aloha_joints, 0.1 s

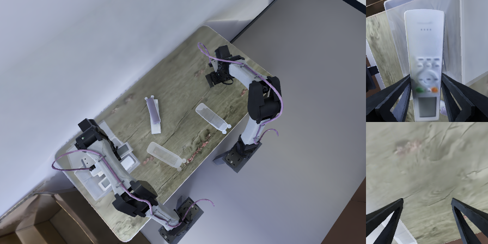R joints -29 108 73 -42 0 -6, 342 -418 75, 20 -11 -97, -39 -92 2, 88. L joints -5 127 122 -91 -15 -84, 408 240 160, -8 27 -96, 98 -18 -13, 52. Camera 137 68 990, 18 -19 -96, -72 -69 0
[-0.082, 2.219, 2.135, -1.585, -0.262, -1.472, 0.58, -0.504, 1.876, 1.277, -0.742, 0.001, -0.108, 0.98]

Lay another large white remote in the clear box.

[-0.005, 2.204, 2.098, -1.607, -0.261, -1.491, 0.43, -0.438, 1.788, 1.178, -0.792, 0.000, -0.123, 0.98]
